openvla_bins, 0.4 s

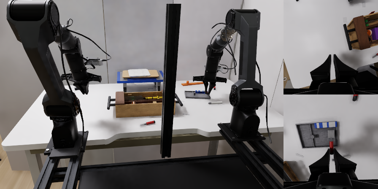R 344 -15 1104, 0 86 50, 99 6 -12, 10. L -239 -15 891, 5 73 69, 99 6 -13, 7. Camera 475, 0 -92 -40

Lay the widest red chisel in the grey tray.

127 130 128 128 128 128 0 128 128 128 128 128 128 15
